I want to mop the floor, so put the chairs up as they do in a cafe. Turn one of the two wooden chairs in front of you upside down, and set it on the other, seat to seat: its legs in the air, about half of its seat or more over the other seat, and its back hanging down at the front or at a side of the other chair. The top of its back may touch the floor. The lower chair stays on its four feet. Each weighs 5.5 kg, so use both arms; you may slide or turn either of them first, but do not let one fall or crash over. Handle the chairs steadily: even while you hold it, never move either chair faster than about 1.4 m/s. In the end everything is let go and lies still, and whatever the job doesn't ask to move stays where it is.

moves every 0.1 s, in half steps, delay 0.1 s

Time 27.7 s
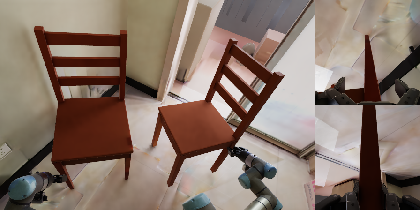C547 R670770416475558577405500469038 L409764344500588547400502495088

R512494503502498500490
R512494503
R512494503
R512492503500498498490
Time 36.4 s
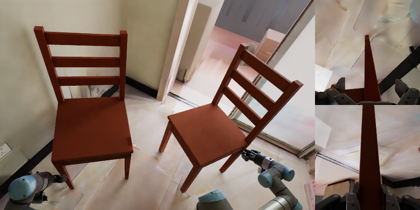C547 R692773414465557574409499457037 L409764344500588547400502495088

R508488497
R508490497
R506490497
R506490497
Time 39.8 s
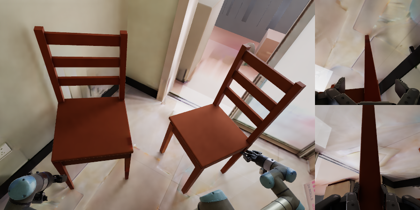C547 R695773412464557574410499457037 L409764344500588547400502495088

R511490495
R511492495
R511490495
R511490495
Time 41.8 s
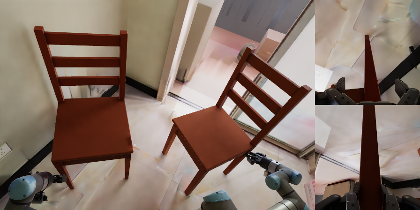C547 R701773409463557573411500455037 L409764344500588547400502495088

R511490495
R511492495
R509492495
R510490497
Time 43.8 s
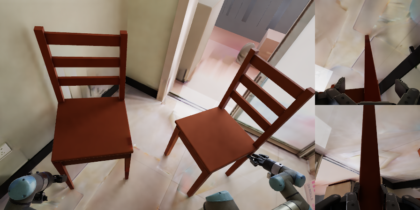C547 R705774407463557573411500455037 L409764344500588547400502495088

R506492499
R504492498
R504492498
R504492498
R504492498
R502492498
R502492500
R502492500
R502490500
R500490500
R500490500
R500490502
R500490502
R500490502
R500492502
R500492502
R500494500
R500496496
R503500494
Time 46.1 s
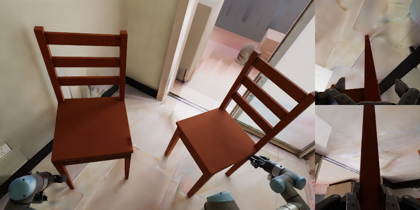C547 R707776405463556574410500456037 L409764344500588547400502495088

R500498496
R500498496
R500500496
hold
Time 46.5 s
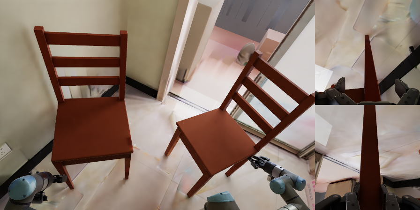C547 R707776405463555575410501456037 L409764344500588547400502495088

R500502498
R500502496500500502514
R500500496500500502505
R501500494500500502525
R503500494500500500519
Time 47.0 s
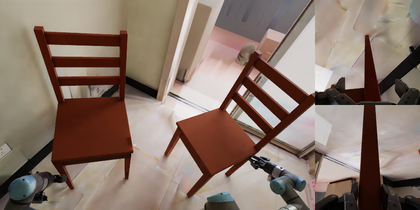C547 R707776404463555575410501456043 L409764344500588547400502495088

R511484475500500500540
R521468454500500500529
R508438428492508497525
R489422418487514494512
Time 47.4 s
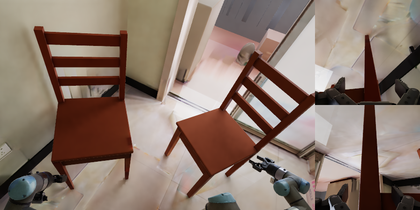C547 R710771398464555575410501456087 L409764344500588547400502495088

R449404414477528491500
R431400418473534489500
R404400427471544487500
R397404434474544483500
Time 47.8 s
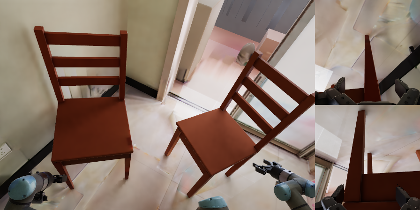C547 R699753383483568571403502475087 L409764344500588547400502495088

R377420450480548484500
R368430459484548482500
R356448470490550483500
R352458475494550483500
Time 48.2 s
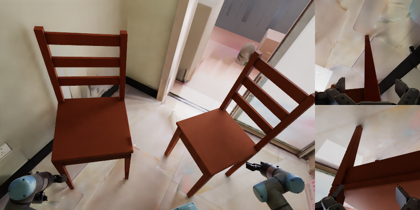C547 R676740375512576564401512504087 L409764344500588547400502495088

R348472477502548484500
R346478477506546485500
R349488469514544483500
R347494465518544484500
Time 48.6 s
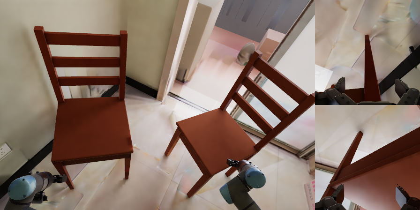C547 R649735371538572559408521534087 L409764344500588547400502495088

R350508455528542485500
R353514449532540485500
R370542443538538486500
R380560440540538488500
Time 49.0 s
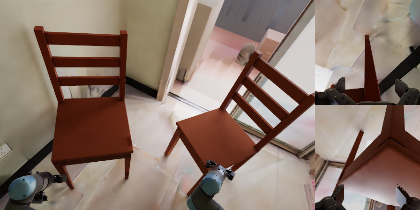C547 R623737362560555558423520560087 L409764344500588547400502495088

R417602452537538492500
R445626468535540494500
R483644490529540495500
R496640504525538497500
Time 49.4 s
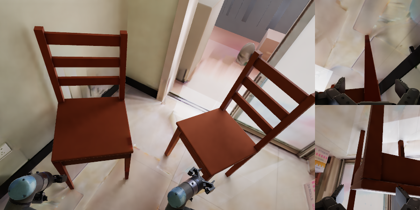C547 R611757355576539552441507580087 L409764344500588547400502495088

R505618511516530498500
R505598511512524499500
R503554506506512499500
R502526502
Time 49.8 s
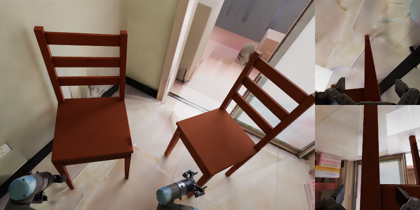C547 R612775357584534543455499589087 L409764344500588547400502495088

hold
R500504500
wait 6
R513508506500500500491
R528514515500500500491
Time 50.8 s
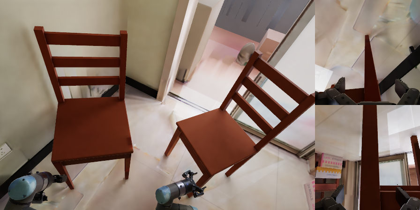C547 R613775357584533543454500589086 L409764344500588547400502495088

R542520523500500500477
R542520523500500500486
R538516520500500500474
R532514518500500500488
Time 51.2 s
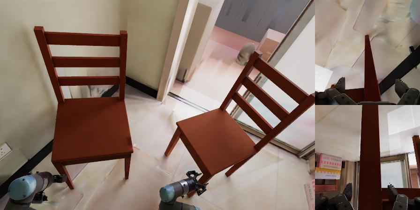C547 R620779361584534543454500589063 L409764344500588547400502495088

R519508510500498500482
R511502505500500500494
R504498500500500500490
R502498500
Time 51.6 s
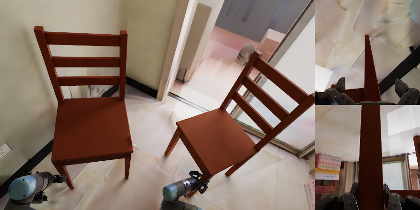C547 R622780363584534543454501589044 L409764344500588547400502495088

R500498500502500500493
hold
R498498500502500500494
hold
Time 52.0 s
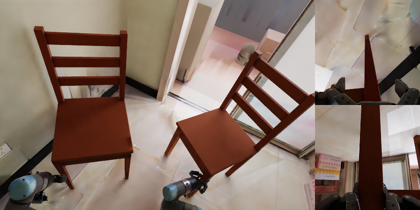C547 R622780363584534543454500589038 L409764344500588547400502495088

R498498500500500500493
R498498498500500500493
R498498498500500500493
hold
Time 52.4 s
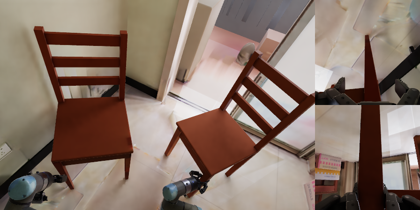C547 R622780363584534543454500589038 L409764344500588547400502495088

hold
hold
R500498500500500500462
R500496500500498498490
R500494500
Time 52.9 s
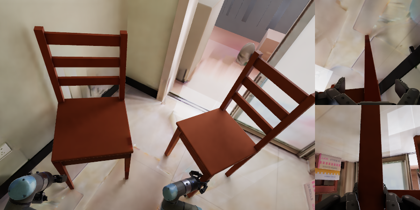C547 R622780363584534543454500589038 L409764344500588547400502495088

R500490500500498496490
R500490502500498496490
R500486502
R500486504500498496490
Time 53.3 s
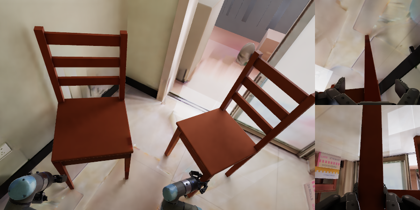C547 R622779363584533544453502588038 L409764344500588547400502495088

R498486504498498496490
R497484506
R495484508
R497484510500500498490
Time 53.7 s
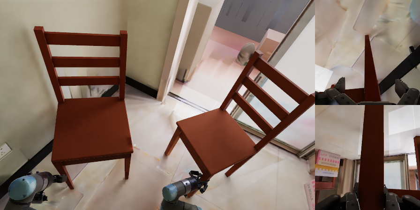C547 R622778363584532544452504588038 L409764344500588547400502495088

R494476513
R495482509498500498490
R493482511
R493482511498500498490
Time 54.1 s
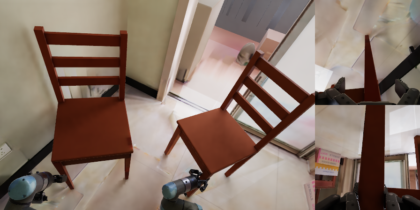C547 R621776365584532543452506588038 L409764344500588547400502495088

R495482509
R495484509
R495484509500498498490
R495486509
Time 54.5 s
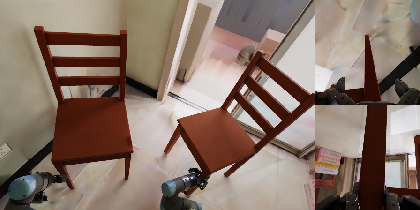C547 R621775366584532543453507588039 L409764344500588547400502495088

R495486509498498498490
R497490508
R497490506
R498494504
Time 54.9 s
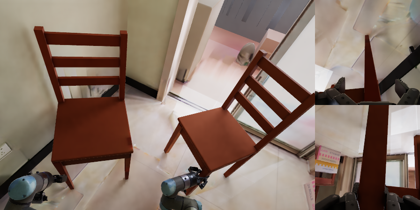C547 R620774367585532543452509587039 L409764344500588547400502495088

R498494504
R498494502
R500494502
R500494502
R500492502
R498492502
R498492502
R498492502
R500492502
R500492502
R500492502
R498490502
R498490502
R498492502504502500490
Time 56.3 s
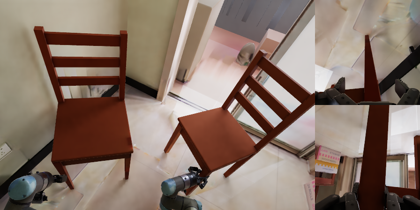C547 R620773367584532543452509587040 L409764344500588547400502495088

R496496502
R492500499506504503490
R492504497504504502490
R491508495506504503490
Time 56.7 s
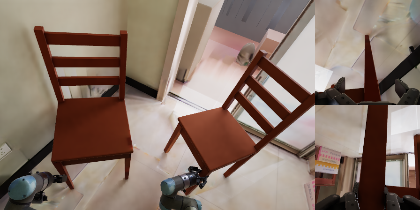C547 R619774367585532542454507588039 L409764344500588547400502495088

R491508495506504503490
R491510495508504503490
R491508495506506503490
R492508497506504503490
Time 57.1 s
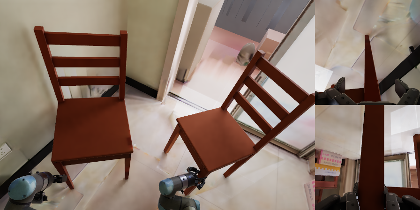C547 R618776366585532541456503590038 L409764344500588547400502495088

R492508497504504502490
R496506498
R496508498
R500504498502502500514
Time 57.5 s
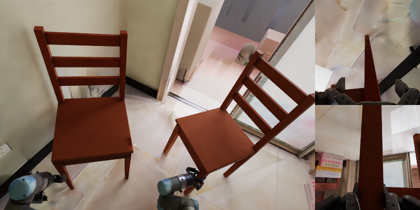C547 R616777366586533540457502590038 L409764344500588547400502495088

R500504500502502500505
R500504500500502500522
R500504502500500500516
R500500500500500500516
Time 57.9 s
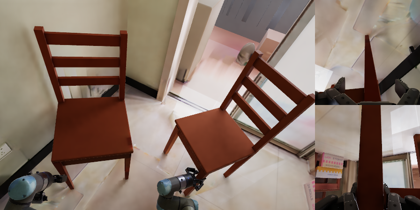C547 R616778365586533540458501591058 L409764344500588547400502495088

R500500500
R500488502
R500492498
R500494498
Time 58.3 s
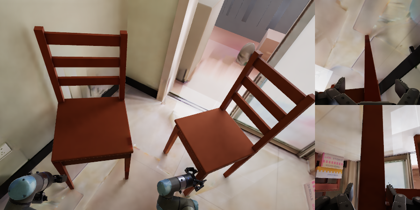C547 R616778365586533540457502590060 L409764344500588547400502495088

R500498498
hold
R500508502
R500510502
